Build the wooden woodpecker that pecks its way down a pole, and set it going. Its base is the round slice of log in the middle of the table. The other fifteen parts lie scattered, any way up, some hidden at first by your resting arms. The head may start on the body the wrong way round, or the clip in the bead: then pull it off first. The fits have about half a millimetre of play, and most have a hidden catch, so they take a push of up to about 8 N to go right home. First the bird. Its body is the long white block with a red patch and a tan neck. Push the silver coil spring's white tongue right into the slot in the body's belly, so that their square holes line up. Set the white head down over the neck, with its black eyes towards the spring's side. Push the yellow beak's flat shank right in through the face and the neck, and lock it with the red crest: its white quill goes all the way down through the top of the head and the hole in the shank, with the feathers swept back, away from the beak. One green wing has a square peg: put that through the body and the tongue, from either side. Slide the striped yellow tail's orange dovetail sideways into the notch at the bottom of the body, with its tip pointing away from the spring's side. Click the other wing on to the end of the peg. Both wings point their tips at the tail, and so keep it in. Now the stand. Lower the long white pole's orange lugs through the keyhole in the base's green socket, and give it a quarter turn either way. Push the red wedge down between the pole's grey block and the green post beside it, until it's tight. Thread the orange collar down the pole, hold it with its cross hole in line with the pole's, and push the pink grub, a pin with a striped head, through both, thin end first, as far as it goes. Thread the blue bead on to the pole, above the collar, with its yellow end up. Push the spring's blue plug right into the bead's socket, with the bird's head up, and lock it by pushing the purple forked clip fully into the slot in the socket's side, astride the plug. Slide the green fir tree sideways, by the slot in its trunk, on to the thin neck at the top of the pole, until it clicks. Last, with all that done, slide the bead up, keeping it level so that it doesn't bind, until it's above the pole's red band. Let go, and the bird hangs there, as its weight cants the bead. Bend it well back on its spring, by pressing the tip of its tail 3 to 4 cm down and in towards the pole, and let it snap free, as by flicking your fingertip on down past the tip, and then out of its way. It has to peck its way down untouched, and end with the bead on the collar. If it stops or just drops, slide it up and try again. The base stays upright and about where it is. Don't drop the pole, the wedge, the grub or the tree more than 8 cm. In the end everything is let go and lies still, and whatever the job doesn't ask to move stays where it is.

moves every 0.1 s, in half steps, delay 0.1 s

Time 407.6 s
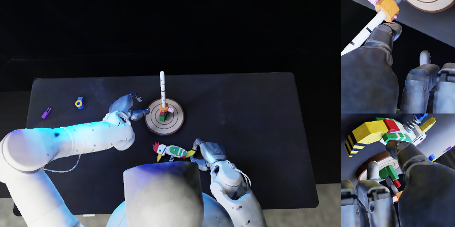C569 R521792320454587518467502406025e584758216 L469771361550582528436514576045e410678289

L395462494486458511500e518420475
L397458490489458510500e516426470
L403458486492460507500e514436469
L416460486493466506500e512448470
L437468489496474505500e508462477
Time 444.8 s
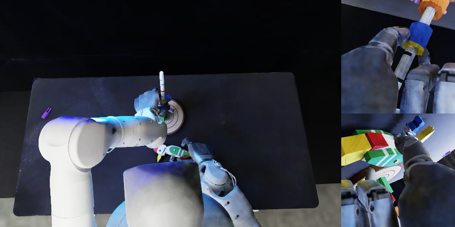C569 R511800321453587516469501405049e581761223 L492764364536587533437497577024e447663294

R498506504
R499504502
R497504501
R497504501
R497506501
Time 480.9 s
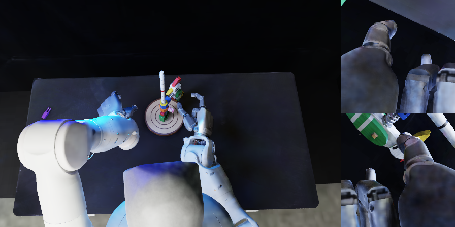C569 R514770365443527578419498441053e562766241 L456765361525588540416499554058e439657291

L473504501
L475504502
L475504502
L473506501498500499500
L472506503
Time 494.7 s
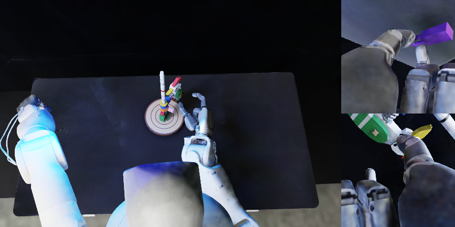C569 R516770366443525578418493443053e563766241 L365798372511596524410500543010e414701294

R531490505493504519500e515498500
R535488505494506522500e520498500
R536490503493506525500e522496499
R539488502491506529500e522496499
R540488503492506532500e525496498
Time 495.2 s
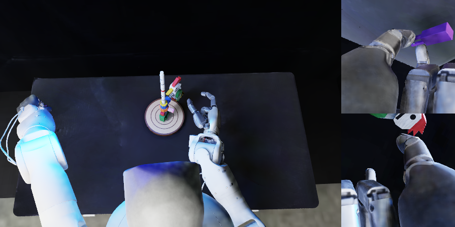C569 R524767367442517580420472448053e568765241 L365798372511596524410500543010e414701294

R539486502491506533500e527494499
R537484501491504533500e529494500
R536484499489504534500e529492498
R534480498488504536500e529492498
R530482496490502537500e531490499
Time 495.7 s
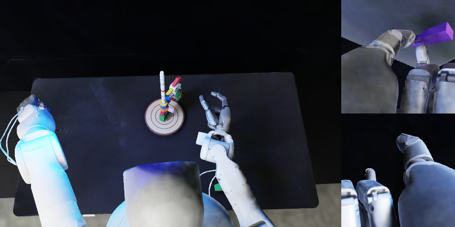C569 R534763367442505581432442455053e575763241 L365798372511596524410500543010e414701294

R525482494490500537500e531490499
R521478492487500538500e531488499
R516478490485498537500e531488499
R511478490486496535500e531486499
R506476487486496535500e529486498
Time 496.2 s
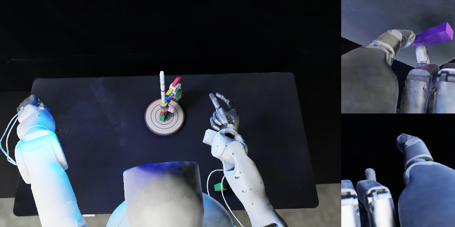C569 R539757365442494581459416464053e583760241 L365798372511596524410500543010e414701294

R500474485486494535500e529486498
R495476482487492534500e528486497
R494476480486492531500e527486499
R490474478485492528500e527484499
R486476478485490528500e524486500
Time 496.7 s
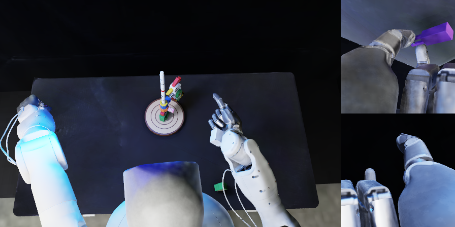C569 R538751360440486578491404475053e591756240 L365798372511596524410500543010e414701294

R484476477486490526500e522486499
R485476475487490523500e521486498
R484478477489490519500e518488499
R486480478490490517500e515488500
R487482481491492516500e513490500
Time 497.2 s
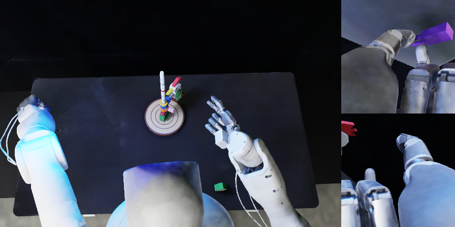C569 R534744354436481574515402488053e596753240 L365798372511596524410500543010e414701294

R486486483490494513500e511492501
R490488484493494510500e509492500
R494490489497496507500e507494499
R496494494e504496500
Re501498503
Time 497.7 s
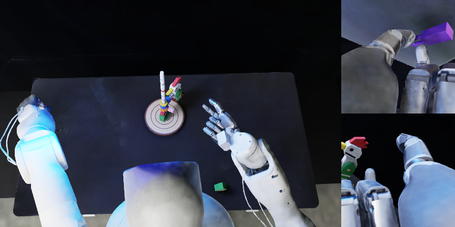C569 R531741350434479572525403495053e599751240 L365798372511596524410500543010e414701294

hold
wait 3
R498500499499498502500e501498503
R493502497496496505500e500500500
R486506492493496510500e496502498
R479510488491494516500e495504496
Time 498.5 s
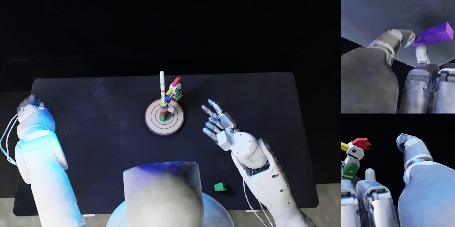C569 R530741349434479572528404497053e599751240 L365798372511596524410500543010e414701294

R472512485486492520500e494506495
R467512481484492526500e490508493
R464512477482490529500e489510491
R462512474481488533500e487510490
R460508473477490536500e487510490
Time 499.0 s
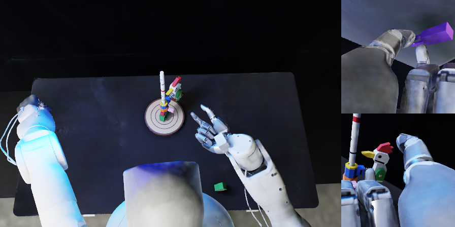C569 R521744344433474570548414514053e596753238 L365798372511596524410500543010e414701294

R458504472475490539500e485512489
R461500471474490543500e483512488
R462496472472490547500e482512487
R464494473472490547500e482512487
R468490474471492548500e481512485
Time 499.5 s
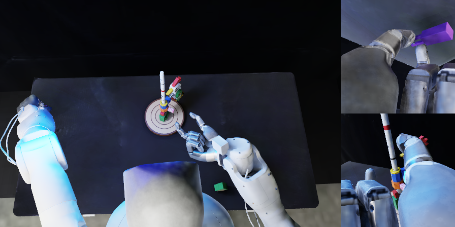C569 R510744336439465571575446538053e592756235 L365798372511596524410500543010e414701294

R472488479469494549500e481512485
R477486483468494551500e480512486
R484484486468496551500e479512484
R489486491466496550500e479510484
R492490494466498550500e479510484
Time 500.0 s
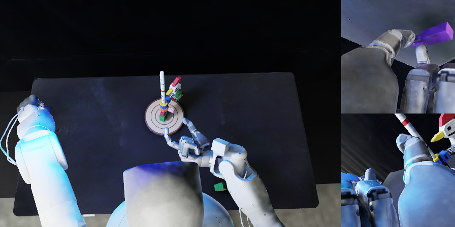C569 R504741331453462579586500551053e587759231 L365798372511596524410500543010e414701294

R496492498466500550500e479508484
R502494501465500548500e479508484
R505498504466500546500e481508485
R506502507467500544500e480506486
R507506508467500542500e481506485
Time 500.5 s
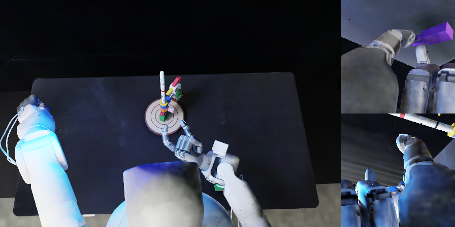C569 R504739331468472590573554543053e581761227 L365798372511596524410500543010e414701294

R507510508469500539500e483506485
R507512508471502535500e484504486
R507514508474502532500e486504487
R508514506476502529500e487502490
R506514505479502528500e487502490
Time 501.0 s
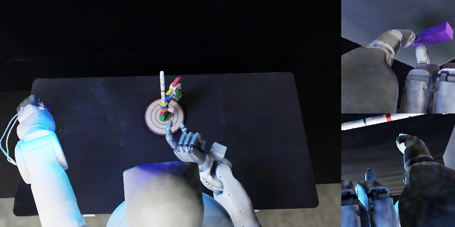C569 R506741333475487596549584524053e577762223 L365798372511596524410500543010e414701294

R504514506481500522500e488502492
R505510504485500517500e492502494
R503510503491502511500e495500496
R503506503493502506500e497500497
Re499500497
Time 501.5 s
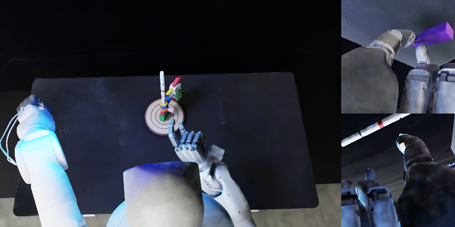C569 R506744334477497597534593511053e574763222 L365798372511596524410500543010e413701294

hold
hold
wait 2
L503488499499500493493
L503476499499498488493
L502472501500496487493
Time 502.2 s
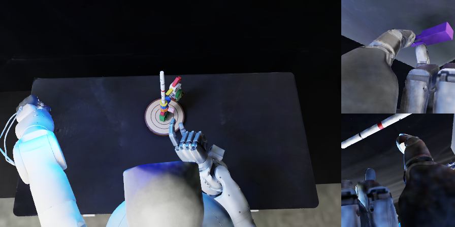C569 R507744334477498597534594510054e574763221 L366797371514596524409503542010e413700294

L502480501501498489493
L509482500499496484493
L519482498496494474493
L514484498498494479493
L516486499499494484493
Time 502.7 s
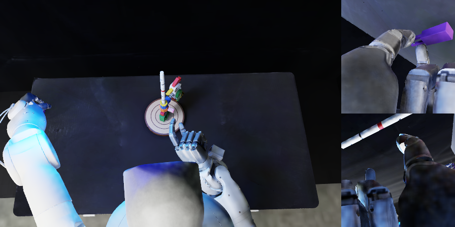C569 R507744334477498597534594510054e574763221 L368791371529593523410519539010e410695292

L523488497499496482493
L524486496499496482493
L519488498499496484493
L519488498498496486493
L522488495498496486493
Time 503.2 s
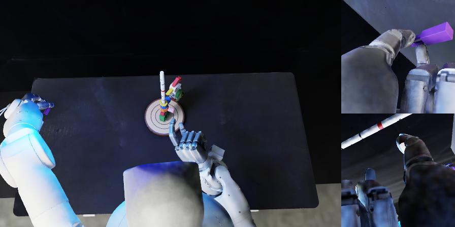C569 R507744334477498597534594510054e574763221 L374788370542588523412533535010e408691291

L525488498500496485493
L525488498500496485493
L521488497498496486493
L521490497499496488493
L524490496499496488493
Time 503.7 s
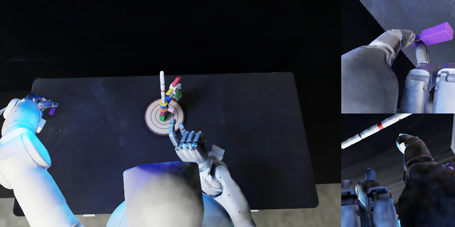C569 R507744334477498597534594510054e574763221 L380785369553582523417545532010e407687290

L526488496499496488493
L526488496499498488493
L526490496499498488493
L523490497499496488493
L523490497499496488493
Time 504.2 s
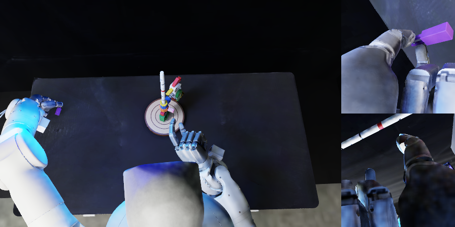C569 R507744334477498597534594510054e574763221 L387782368561576524421554529010e406683288

L524490496500498491493
L526490496500498491493
L526490496499496488493
L524490496499496488493
L526490496500498491493
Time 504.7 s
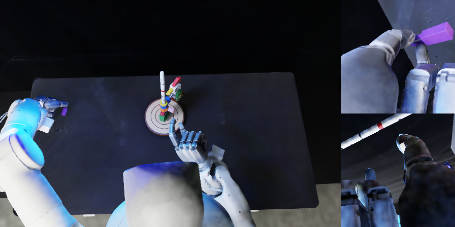C569 R507744334477498597534594510054e574763221 L394780366568569525426562526010e405680287

L523492497500498491493
L521492497500498491493
L524490496498498490493
L526490496498498490493
L526490496500498491493
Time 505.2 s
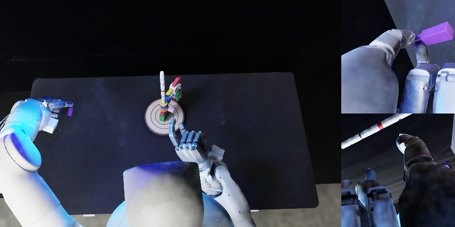C569 R507744334477498597534594510054e574763221 L401778365573563525432569524010e405677286

L526490496500496491493
L526490496500496491493
L526492496500498491493
L519494498499498493493
L519492498499498493493
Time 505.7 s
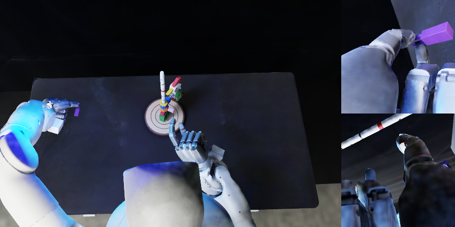C569 R507744334477498597534594510054e574763221 L407775364577557527437574523010e404675285

L523490497499498493493
L526492496500498491493
L526492496500498491493
L526490496500498491493
L526490496498498490493
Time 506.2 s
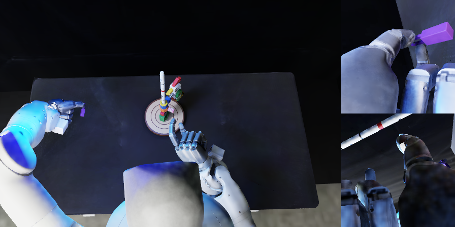C569 R507744334477498597534594510054e574763221 L414773363581551528443579521010e404673284

L524492496497498492493
L521492497499498493493
L521492497501498494493
L524492496499498493493
L525490498500498491493
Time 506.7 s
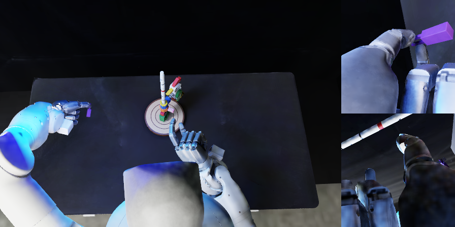C569 R507744334477498597534594510054e574763221 L420771362584546528448583519010e403671283

L526492496500498491493
L526492496500496491493
L526490496500496491493
L526490496499498493493
L521492498499498493493
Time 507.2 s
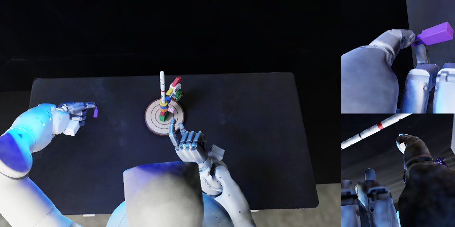C569 R507744334477498597534594510054e574763221 L427769361587539530455587517010e403670281

L521492497499498493493
L524492496499498493493
L526492496499498493493
L526492496500498491493
L526490496500498491493
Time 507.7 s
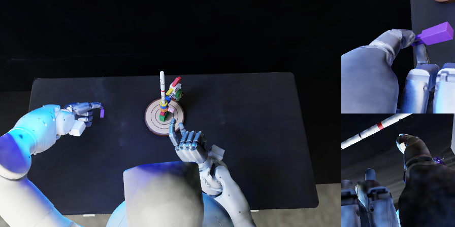C569 R507744334477498597534594510054e574763221 L434767360589533531461591516010e403669281

L526490496499498493493
L526492496499498493493
L521494497499498493493
L521492498501498494493
L525490498502498492493
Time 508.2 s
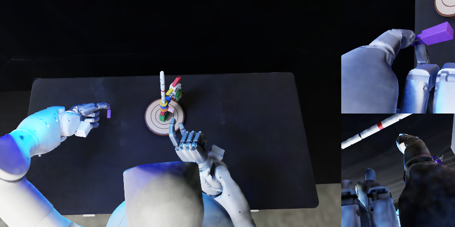C569 R507744334477498597534594510054e574763221 L440765359591527532467593515010e402669280

L526492496500498491493
L526492496499498493493
L526492496499498493493
L526490496500498491493
L526492496500498491493
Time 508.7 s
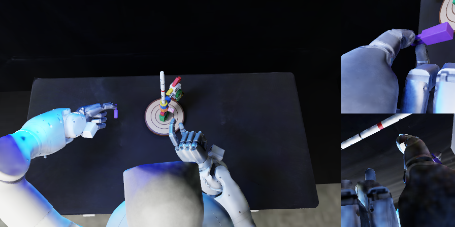C569 R507744334477498597534594510054e574763221 L447763358592520534474596514010e402669280

L521494497499498493493
L521494497498498495493
L524492496499498493493
L526490496500498491493
L526490496500498491493
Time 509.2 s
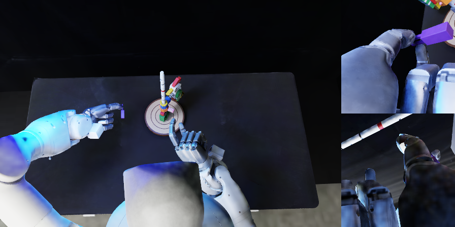C569 R507744334477498597534594510054e574763221 L454761356593514535481597513010e402669280

L526492496499498493493
L524492496499498493493
L526492496500498491493
L521494497499498493493
L521494497498498495493
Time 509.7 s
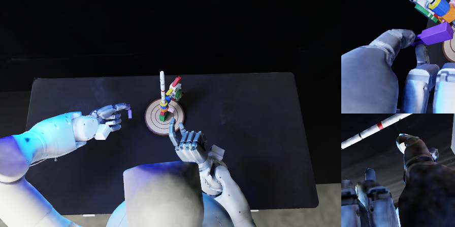C569 R507744334477498597534594510054e574763221 L461758355593507537488599512010e402670280

L524492496499498493493
L526492496500498491493
L526492496500498491493
L527492495500498491493
L526492496499498493493
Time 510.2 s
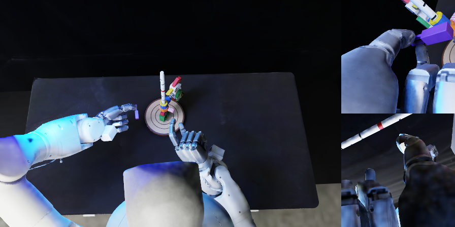C569 R507744334477498597534594510054e574763221 L467756354592501538495599511010e402671281

L526492496499498493493
L521492497499498493493
L521494497499498493493
L524492496499498493493
L527492495500498491493
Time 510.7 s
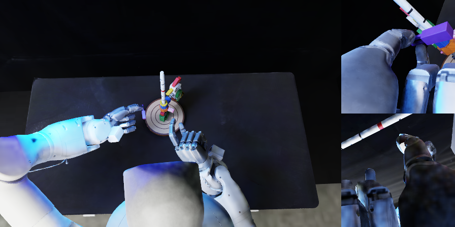C569 R507744334477498597534594510054e574763221 L474754353592495540502600510010e403672282

L526492496500498491493
L527492495499498493493
L527492495499498493493
L526492496500498491493
L521494497499498493493
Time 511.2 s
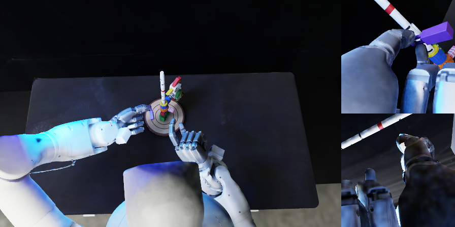C569 R507744334477498597534594510054e574763221 L481752352590488542509599509010e404673283

L521494497499498493493
L524492496500498491493
L527492495498498490493
L527490495498498490493
L527490495500498491493
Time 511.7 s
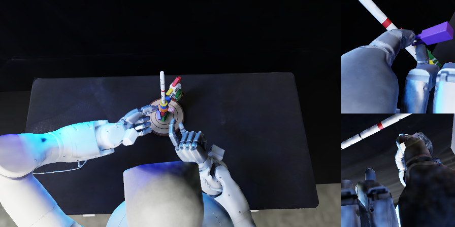C569 R507744334477498597534594510054e574763221 L487750351588481544517598509010e405675285

L526492496500498491493
L524494496499498493493
L521494497499498493493
L519494498499498493493
L517494497499498493493
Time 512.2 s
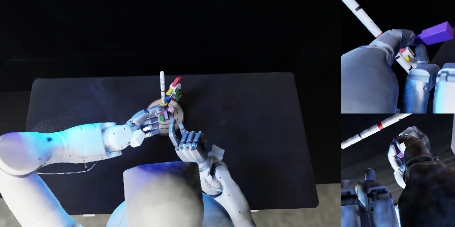C569 R507744334477498597534594510054e574763221 L493748350585475545524597509010e406677287

L517494497499498493493
L515494496
L512496497500500496493
L512496499
L512496499500498496493
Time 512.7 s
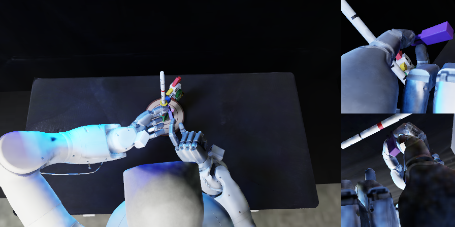C569 R507744334477498597534594510054e574763221 L497746349584471546529595508010e407678288

L510496498
L510498498499500497493
L509498500499500497493
L507498499499500497493
L507496499500498496493
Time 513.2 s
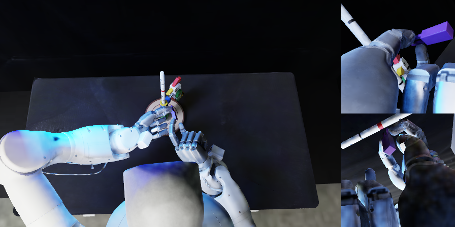C569 R507744334477498597534594510054e574763221 L500746349582468547532595508010e408679289

L507496499
L507498499
L507498499499500497493
L507498499
L507498499499500497493
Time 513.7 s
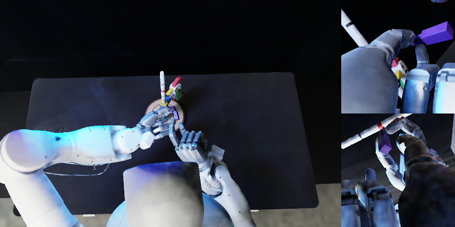C569 R507744334477498597534594510054e574763221 L502745348581466548534594508010e409680290

L507498499
L507498499499498497493
L505498498
hold
hold
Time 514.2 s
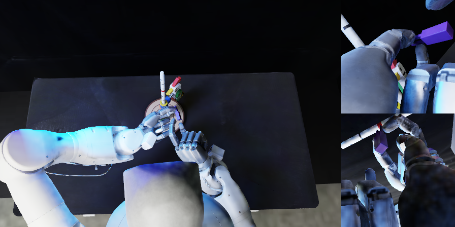C569 R507744334477498597534594510054e574763221 L503744348580465549536593508010e410681290

hold
hold
R498502504500498496474
R498502508500498491474
R499502511501498489494
R499502511501498489500
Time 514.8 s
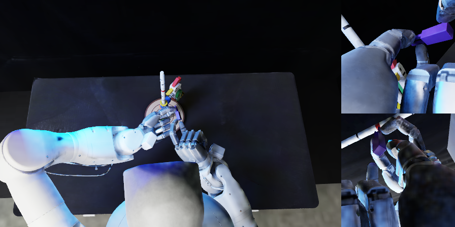C569 R506745335476499597538592510028e575763223 L503744348580465549536593508010e410681290

R499500506501498494500e490504502
R499500506e485504500
R497500507
R497498507
R499500506
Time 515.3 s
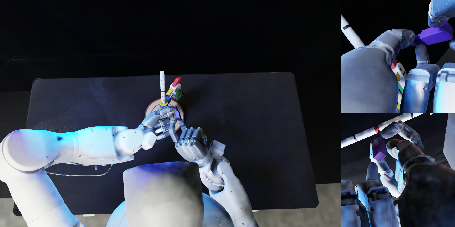C569 R506745337475499597541591511028e574763224 L503744348580465549536593508010e410681290

R499500506
R497500507
R497500507
R497498507
R497498505
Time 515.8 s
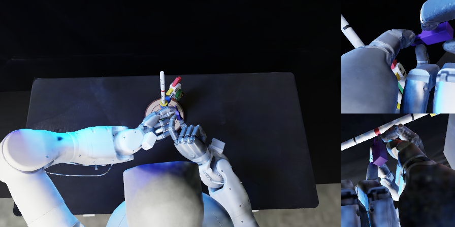C569 R506745339475499597541591511028e573764226 L503744348580465549536593508010e410681290

R497500505
R497500507
R497498505
hold
hold
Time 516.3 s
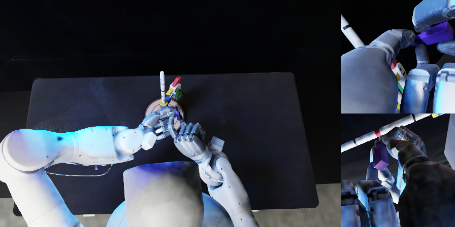C569 R505745340475499597541591511028e573764227 L503744348580465549536593508010e410681290

hold
hold
R500500500500500500471
R500500500500500500471
R500500500500500500491
R500500500500500500491
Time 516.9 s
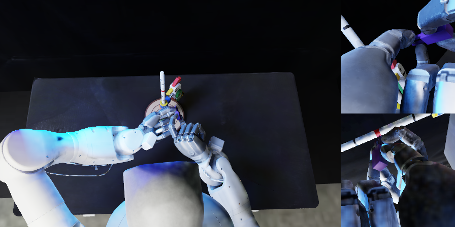C569 R505745340475499597541591511013e573764227 L503744348580465549536593508010e410681290

R500500500500500500491
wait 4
L500500500501500498521
L500500500501500498521
L500500500500500500513
hold
hold
hold
